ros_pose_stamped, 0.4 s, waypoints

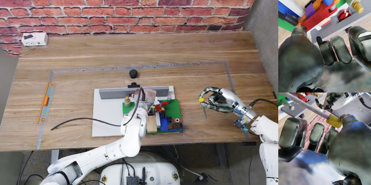R 410 -252 290, 5 99 16, -98 2 21, 17, tips 43 -147 237, 44 -173 237, 32 -140 150, 53 -143 142, 67 -149 120. L 465 -69 157, 11 -30 -95, 99 9 9, 34, tips -8 144 239, -7 188 237, 4 149 142, 22 154 132, 41 162 118. Camera 0 22 1123, 48 -2 -88, -5 -100 0
right_pose: {position: {x: 0.4105, y: -0.2524, z: 0.2899}, orientation: {x: -0.395, y: 0.515, z: 0.579, w: 0.494}}
right_gripper: {position: 0.0172}
right_thumb: {thumb_x: 0.0426, thumb_y: -0.1466, thumb_z: 0.2370}
right_index: {index_x: 0.0436, index_y: -0.1733, index_z: 0.2375}
right_middle: {middle_x: 0.0316, middle_y: -0.1403, middle_z: 0.1500}
right_ring: {ring_x: 0.0532, ring_y: -0.1434, ring_z: 0.1423}
right_little: {little_x: 0.0670, little_y: -0.1492, little_z: 0.1197}
left_pose: {position: {x: 0.4654, y: -0.0693, z: 0.1570}, orientation: {x: 0.672, y: 0.723, z: -0.074, w: 0.143}}
left_gripper: {position: 0.0343}
left_thumb: {thumb_x: -0.0079, thumb_y: 0.1439, thumb_z: 0.2387}
left_index: {index_x: -0.0070, index_y: 0.1884, index_z: 0.2366}
left_middle: {middle_x: 0.0041, middle_y: 0.1491, middle_z: 0.1420}
left_ring: {ring_x: 0.0221, ring_y: 0.1536, ring_z: 0.1324}
left_little: {little_x: 0.0408, little_y: 0.1621, little_z: 0.1180}

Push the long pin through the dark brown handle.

right_pose: {position: {x: 0.3999, y: -0.2038, z: 0.2881}, orientation: {x: -0.370, y: 0.416, z: 0.604, w: 0.570}}
right_gripper: {position: 0.0000}
left_pose: {position: {x: 0.4654, y: -0.0694, z: 0.1570}, orientation: {x: 0.672, y: 0.723, z: -0.074, w: 0.143}}
left_gripper: {position: 0.0365}
left_thumb: {thumb_x: -0.0079, thumb_y: 0.1440, thumb_z: 0.2387}
left_index: {index_x: -0.0069, index_y: 0.1881, index_z: 0.2366}
left_ring: {ring_x: 0.0221, ring_y: 0.1535, ring_z: 0.1325}
